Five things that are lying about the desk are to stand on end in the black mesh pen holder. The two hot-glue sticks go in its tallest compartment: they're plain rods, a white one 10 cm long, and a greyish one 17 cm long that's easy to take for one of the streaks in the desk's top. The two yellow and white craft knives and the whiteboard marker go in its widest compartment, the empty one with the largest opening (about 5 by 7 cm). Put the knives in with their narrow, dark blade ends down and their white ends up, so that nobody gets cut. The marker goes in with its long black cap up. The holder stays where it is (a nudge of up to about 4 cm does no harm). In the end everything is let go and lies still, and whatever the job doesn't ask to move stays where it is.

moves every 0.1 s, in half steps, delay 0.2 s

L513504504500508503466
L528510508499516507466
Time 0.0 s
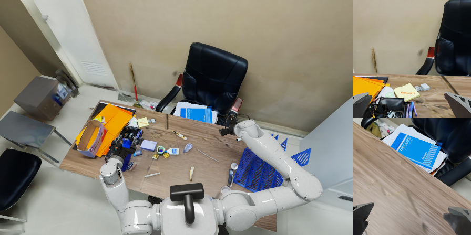C557 R571764398482582554593497536079e625709298 L421764386517528595598502482079e437789264

L547518512497528511478
L558522514500536514500
L560524515499538516500
L561526514498538514500
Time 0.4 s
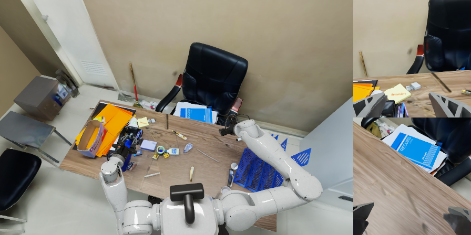C557 R571764398482582554593497536079e625709298 L428766388528529591594508468045e432787264

L561522511499538516500
L561524508499538516500
L560524507500538514500
L558524506500536514500
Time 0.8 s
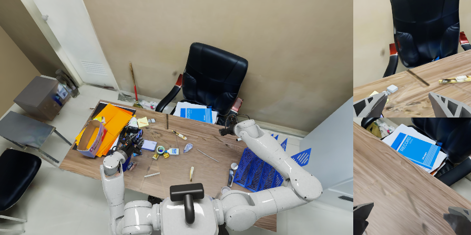C557 R571764398482582554593497536079e625709298 L440771390548534581581518444045e423783267

L558524503499536516500
L558524503500538517500
L555524500502538516500
L554526499500536514500
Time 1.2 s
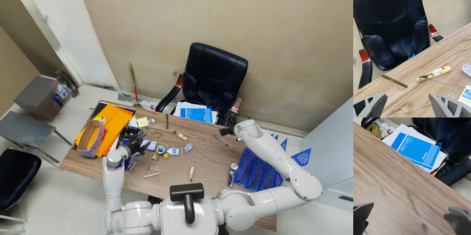C557 R571764398482582554593497536079e625709298 L452775390564540566561526425045e416779274

L554526496500536517500
L555524494500538517500
L554524490502538516500
L551524490502538516500e480468547
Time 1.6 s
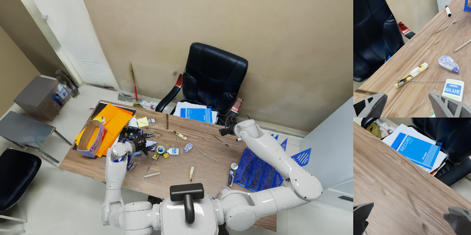C557 R571764398482582554593497536079e625709298 L463781389574547547536532412045e412775283

L551526487502538516500e479464549
L548526487503536517500
L549526483502536516500
L549524483502538516500
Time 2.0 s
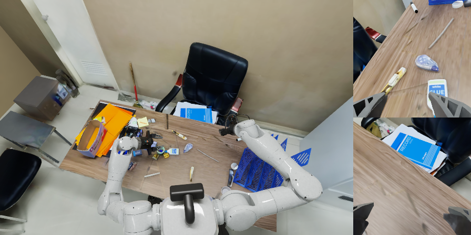C557 R571764398482582554593497536079e625709298 L473786386579555527507536407045e410770293

L549522483502538516500e500466555
L548522485502538516500e497460555
L542526482503538517500
L546524480503538517500
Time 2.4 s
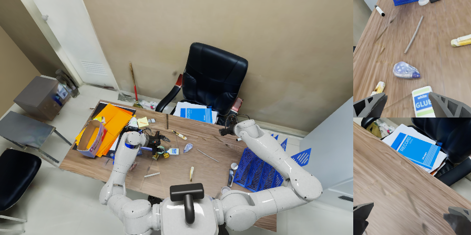C557 R571764398482582554593497536079e625709298 L483791382577563507478537409045e412766303

L545524479503536517500
L543522480502536516500e520466552
L541522481502538516500e518458553
L538522481505538518500
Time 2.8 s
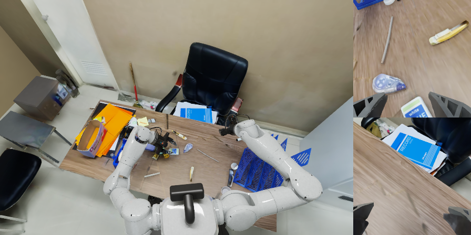C557 R571764398482582554593497536079e625709298 L492796378569571489451534420045e417762313

L540520478503538517500
L538520478503536517500e528446554
L532520478503536520500
L532520478503538520500
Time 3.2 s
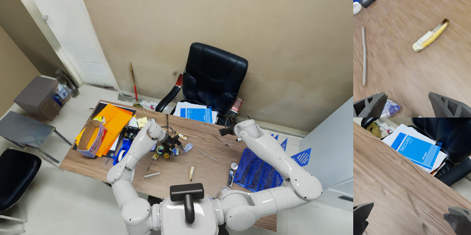C557 R571764398482582554593497536079e625709298 L500800373556578473429529436045e422754324

L533518477502538518500
L529518478503536520500
L526518478503536520500
L528516477503538520500
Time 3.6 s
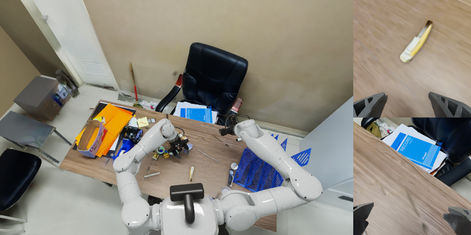C557 R571764398482582554593497536079e625709298 L507803368538585462412521458045e431744333

L514510488503522514500
L511510491503518511500
L512510490503520511500e541468514
L518508484503524511500e547466514
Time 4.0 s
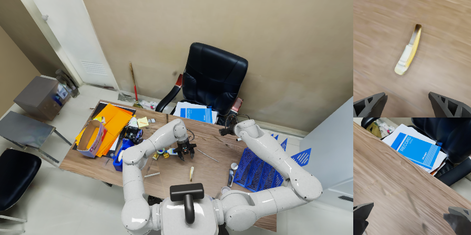C557 R571764398482582554593497536079e625709298 L512806364520588458403512478045e441736339

L506506494503514508500
L504506496502510507500
L506504494502510507500
L510502493502512504500e530466506
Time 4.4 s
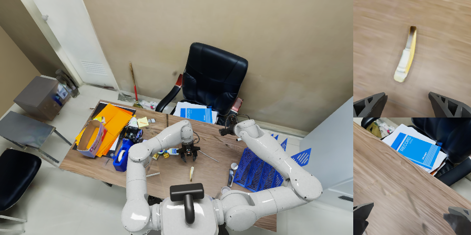C557 R571764398482582554593497536079e625709298 L515808362510590457401506490045e448731341

L508504494502512504500e530462506
L500504500503510508500
L504504496503510508500
L504502496502508504500
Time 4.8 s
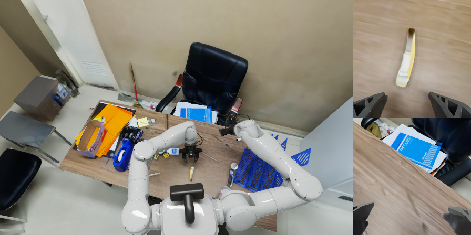C557 R571764398482582554593497536079e625709298 L517808360503590457400503498045e453727342

Le516476501
Le510476501
L493500507
hold
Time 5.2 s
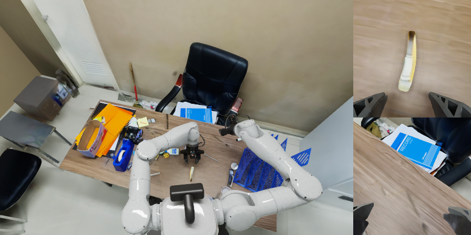C557 R571764398482582554593497536079e625709298 L518809359500590457400501502045e457725343

hold
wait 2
L501504496
L503508494
L503510491
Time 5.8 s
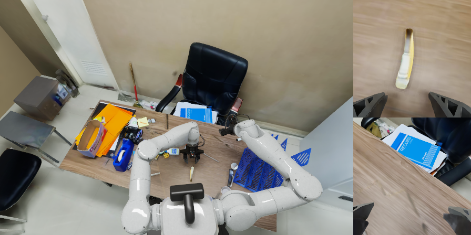C557 R571764398482582554593497536079e625709298 L517809359499591458400501503045e458723343

L504512490e514474500
L504514487499498501500e518468501
L494512497
L497512494
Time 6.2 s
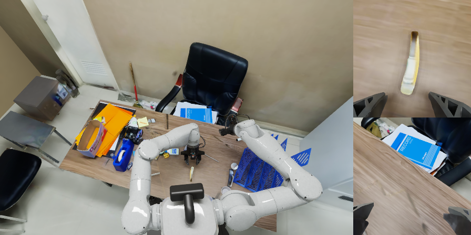C557 R571764398482582554593497536079e625709298 L519811357501590457400502502045e459722343

L503510491
L501508493e508484500
L501510493e511482500
L497512497503500503500
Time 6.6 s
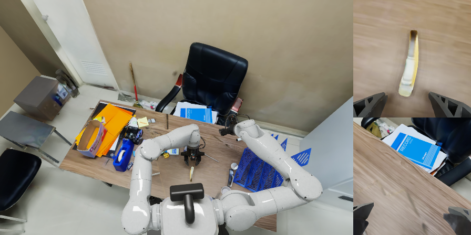C557 R571764398482582554593497536079e625709298 L519812356500591458400501501045e460720343

L497514494
L498512493
L500514494500498500500
L501516493
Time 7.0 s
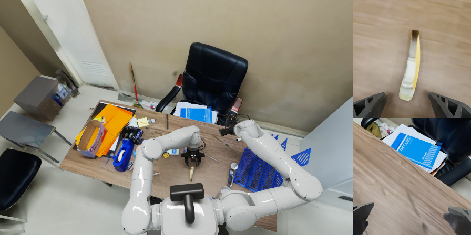C557 R571764398482582554593497536079e625709298 L519814356500591458400500501045e462718343

L500516492
L498512493e507496498
L500512494e508496500
L497512497
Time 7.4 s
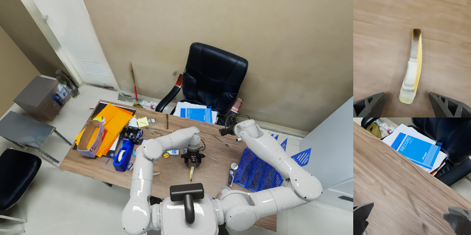C557 R571764398482582554593497536079e625709298 L519817355500591458400500500045e462719343

L499510499
L499514499
L500516497
L500514497
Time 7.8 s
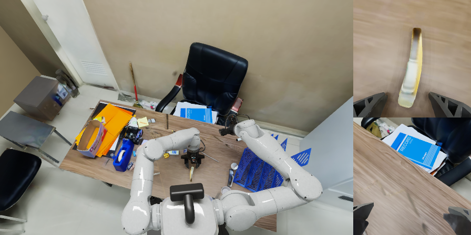C557 R571764398482582554593497536079e625709298 L519818355500591459400500500045e463719343

L500514497
L500514497
L498514496
L498514496
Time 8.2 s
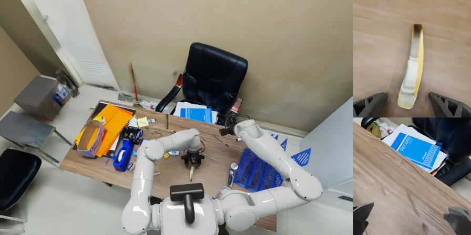C557 R571764398482582554593497536079e625709298 L519821354500591459400500500045e463721342

L498516496
L500514497
L500500500
hold
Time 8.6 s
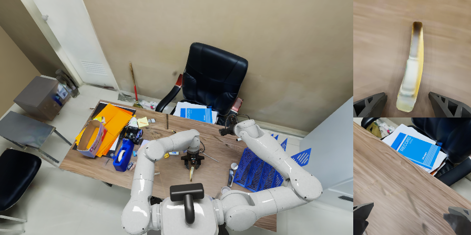C557 R571764398482582554593497536079e625709298 L519822354500591458400500500045e464722342

L499500499
hold
L499500499500500500460
L500500500500500500460
L500500500500500500469
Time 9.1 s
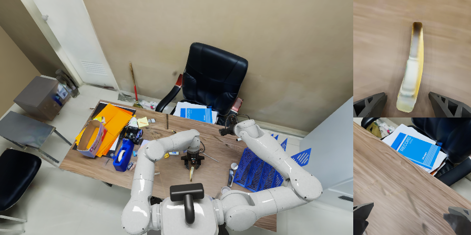C557 R571764398482582554593497536079e625709298 L519822354500591458400500500038e464722342

L500500500500500500480
L500500500500500500480
L500500500500500500480
L499474501
L497448503503500500490
L480426533514492505490
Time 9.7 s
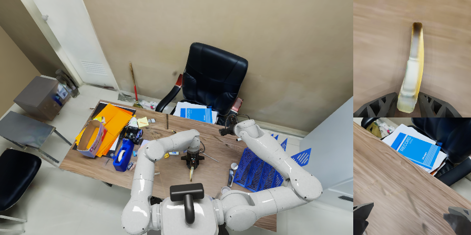C557 R571764398482582554593497536079e625709298 L519822354500591458400500501020e463720342

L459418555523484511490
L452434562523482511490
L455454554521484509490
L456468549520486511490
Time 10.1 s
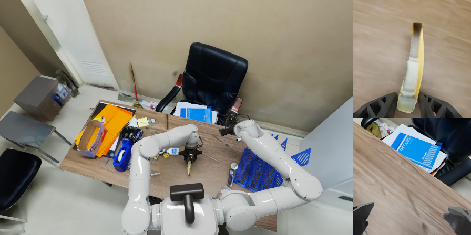C557 R571764398482582554593497536079e625709298 L513809361498595468400495493020e458710342

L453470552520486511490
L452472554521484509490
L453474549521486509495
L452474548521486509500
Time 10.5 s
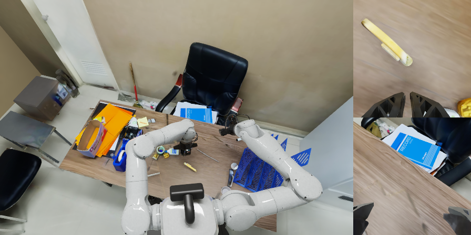C557 R571764398482582554593497536079e625709298 L505802372494598481402490481003e453702340

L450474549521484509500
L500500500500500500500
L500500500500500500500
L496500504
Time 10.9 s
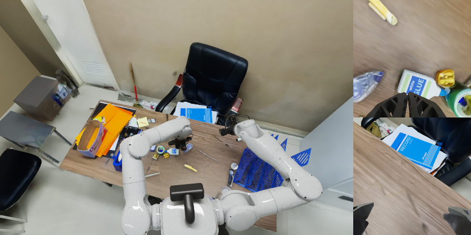C557 R571764398482582554593497536079e625709298 L496797380490599493405488471000e450696338

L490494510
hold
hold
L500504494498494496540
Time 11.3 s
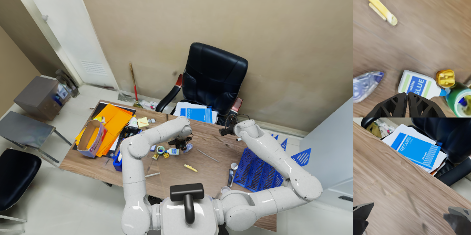C557 R571764398482582554593497536079e625709298 L496797380490599493405488470000e449696338

L503506489494488492540
L505510480490478488530
L509514476488474483510
L509516473487472482500
L511516471484472482500
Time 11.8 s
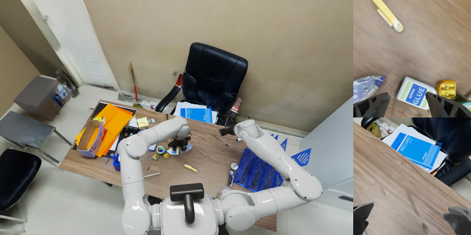C557 R571764398482582554593497536079e625709298 L497798378497599488409493460039e446698338

L512514473484472482500
L512514473485472481500
L511514474487474482500
L511514474485474483500
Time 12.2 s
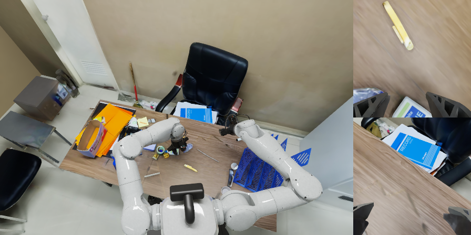C557 R571764398482582554593497536079e625709298 L499801373513597479418499443039e439701338

L512512473484472482500e455536493
L511512474484472482500e452538490
L509508481490484488500
L509506484493486490500
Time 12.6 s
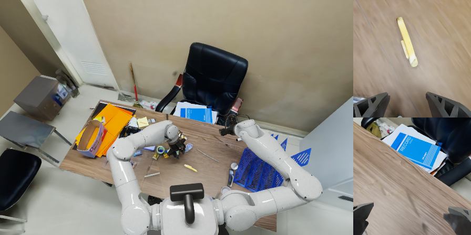C557 R571764398482582554593497536079e625709298 L501803368529592474431502427039e431706337

L511504486491484489500
L507508484490484490500
L507506490494490494500
L507504490493490493500
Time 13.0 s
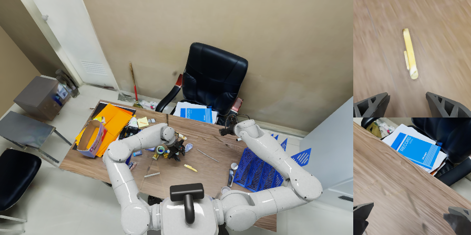C557 R571764398482582554593497536079e625709298 L502804366539588473440502420039e426710335

L508504488493488490500
L505506486491484492500
L505504486491486492500
L504502493494494494500
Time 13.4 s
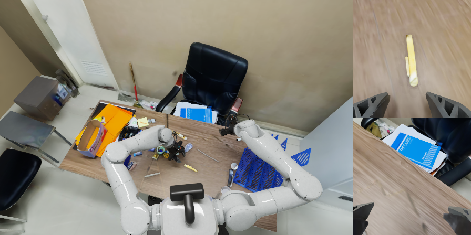C557 R571764398482582554593497536079e625709298 L503805364546584473447501415039e423712334

L503502497
hold
L503500497
L503500497
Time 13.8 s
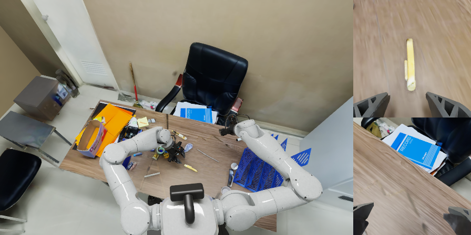C557 R571764398482582554593497536079e625709298 L504806363549582472451500413039e421713333

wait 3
L520522488500496500500
L533540479
L525534477
L514532485500498500500
L511536491501494501500
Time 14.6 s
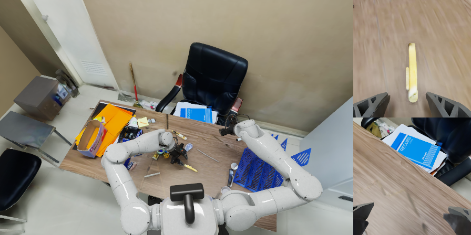C557 R571764398482582554593497536079e625709298 L508810360551582473453500412039e423716334

L510538487
L507526490
L504522496
L501522499e500520500
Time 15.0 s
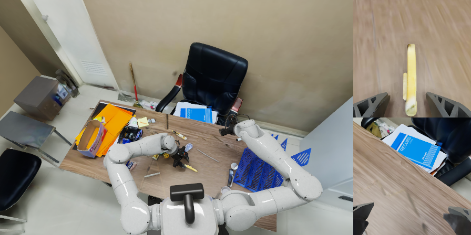C557 R571764398482582554593497536079e625709298 L511815358551582474455500411039e424719335

L500520500e500520500
L501510501
L500508503
L503512500
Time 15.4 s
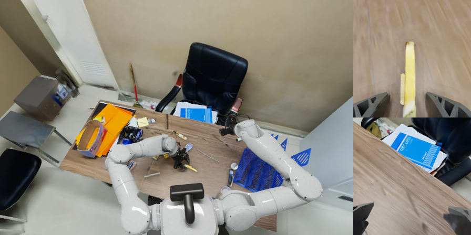C557 R571764398482582554593497536079e625709298 L512819358551582474455500411039e425722335

L503514500
L501514499
L499510501
L497506500
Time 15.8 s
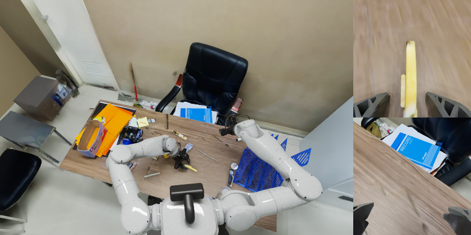C557 R571764398482582554593497536079e625709298 L513821357551582474455500411039e425723336

L496504502
L497504500
L497504500
L497504500
L497504500
L497504500
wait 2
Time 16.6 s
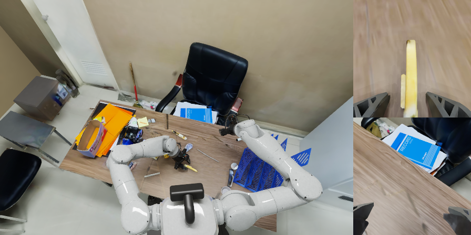C557 R571764398482582554593497536079e625709298 L513821357551582474455500411039e426723336

hold
L499500501500498500460
L499500501500498500460
L499500499500500500474
L500500497500500500484
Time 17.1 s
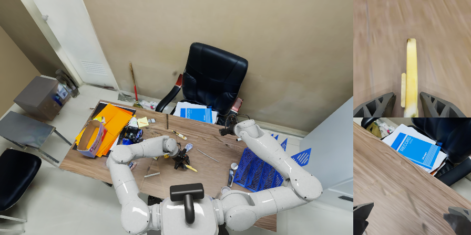C557 R571764398482582554593497536079e625709298 L513822358551582475455500411021e426723336

L499500499500500500484
L499500499500500500484
L497474500
L497450500
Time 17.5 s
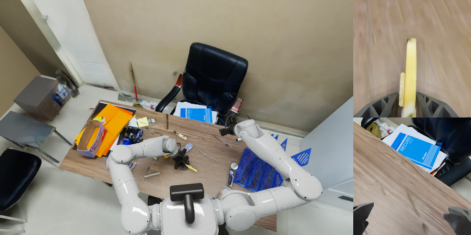C557 R571764398482582554593497536079e625709298 L513822358551582475455501411016e425723336

L477424525506502511490
L454414542512504522490
L449428554515504522490
L448450549515504519490e493464490
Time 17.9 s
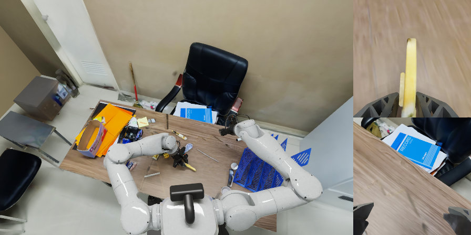C557 R571764398482582554593497536079e625709298 L509813359545586475454498411016e424717335

L446464545513502521490e494474492
L447464547513502521490
L448466549513502524490
L447474544512502522490
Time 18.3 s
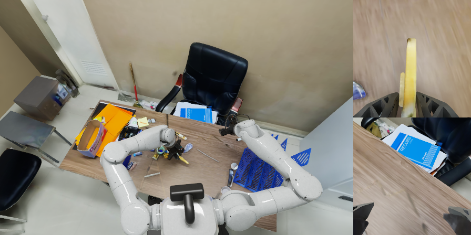C557 R571764398482582554593497536079e625709298 L497804368530594483452499412016e423708333

L446476542512502522490
L442476544513502524490
L447476541513502524490e506484497
L447476541512502522490e504488498
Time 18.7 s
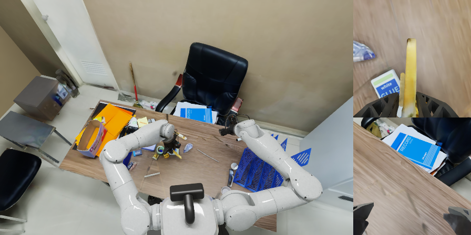C557 R571764398482582554593497536079e625709298 L486799377514598490451499413016e425702333

L449476542513500521490
L450476541513500521490
L447476538512502522490
L442476541512502525490
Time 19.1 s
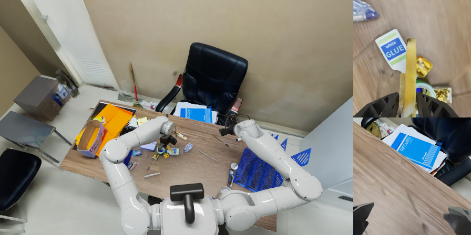C557 R571764398482582554593497536079e625709298 L477796384500600498450498413016e426699333

L446478540512500522490
L447478538512500522490
L442478541512502525490
L446480537510502521490
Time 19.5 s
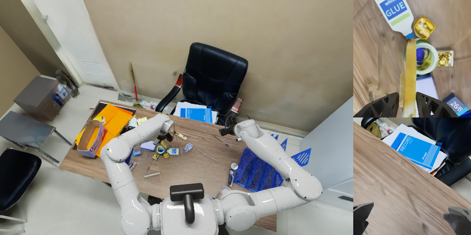C557 R571764398482582554593497536079e625709298 L464792393482598507449497414016e430695333

L446480537510500521490
L440478540512500525490
L447480535511500524490
L447480535512502522490
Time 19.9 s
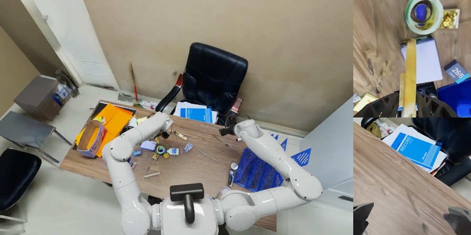C557 R571764398482582554593497536079e625709298 L453788400466593515449495414016e433693333

L446480537512502522490
L449480534510500521490
L469486521507500513490
L475490515506500511490
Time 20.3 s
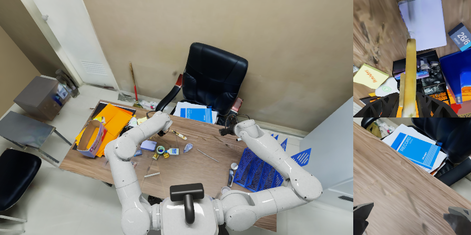C557 R571764398482582554593497536079e625709298 L442785408452585523448494415016e436692334

L475488518506500511490
L475488518504500510490
L479492513503500508490
L483496509503500508490
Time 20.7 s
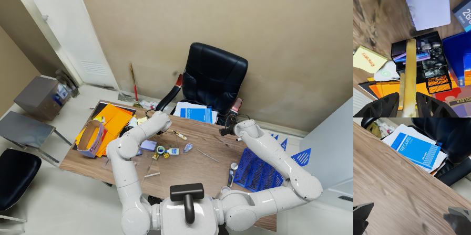C557 R571764398482582554593497536079e625709298 L438783411446580526448493415016e438692335

L487496507503500506490
L487496507502500504490
L487496507502500504490
L489496506503500506490
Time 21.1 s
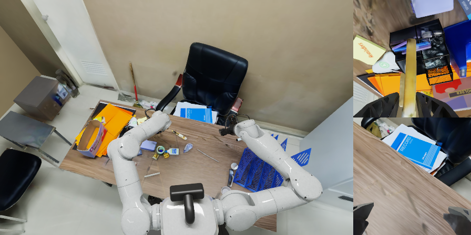C557 R571764398482582554593497536079e625709298 L434782413442576528449492414016e439693335

L489496506
L493498504
hold
hold
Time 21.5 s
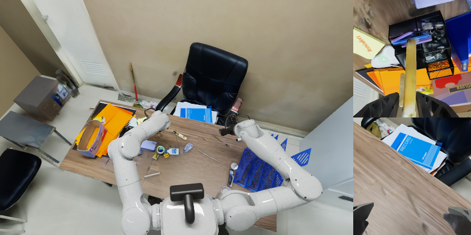C557 R571764398482582554593497536079e625709298 L432781415440574529449492414016e439693335

hold
L479500513504500507490
L458500527507502515490
L446506531510500521490
L443510534512500522490
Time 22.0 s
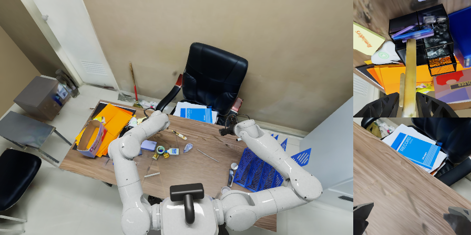C557 R571764398482582554593497536079e625709298 L429781417437571531449492414016e440694336

L451518528510500521490
L460520522510500521490
L475526515507500515490
L485530507504500510490
